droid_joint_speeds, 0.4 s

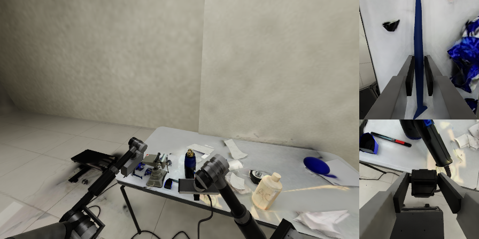R joints 137 -102 -127 -101 1 124 40, 500 -55 140, 48 -2 -88, -3 -100 0, 33. L joints -127 -92 121 -75 -1 108 -95, 698 348 17, 11 24 -97, 93 -38 1, 11. Torso joints 457. Base. Camera 130 0 696, 90 4 -44, 3 -100 -3

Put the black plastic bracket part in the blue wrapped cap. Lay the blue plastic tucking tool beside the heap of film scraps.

[0.01, 0.01, -0.01, 0.00, 0.02, 0.00, 0.01, 0.72, 0.00, 0.00, 0.00, 0.01, 0.00, -0.01, 0.00, 0.61, 0.000, 0.000, 0.000, 0.000]
